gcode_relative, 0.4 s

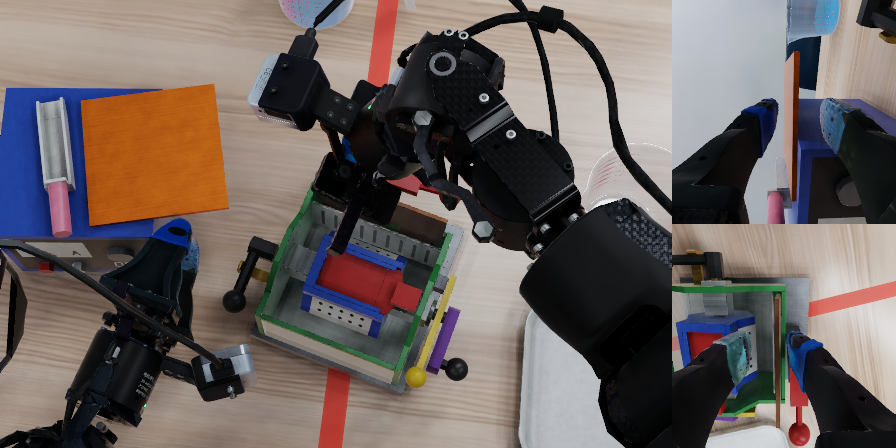R 362 15 143, 8 32 -94, 97 -24 0, 22. L 311 136 102, 97 -22 -7, -7 -2 -100, 29. Camera 57 -20 913, 33 4 -94, 13 -99 0

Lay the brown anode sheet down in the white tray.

T1 G91 G1 X1.1 Y0.9 Z-12.5 A-0.2 B-0.2 C-0.7 S21.9
T2 G91 G1 X0.0 Y0.3 Z0.1 A0.1 B0.1 C0.2 S28.1
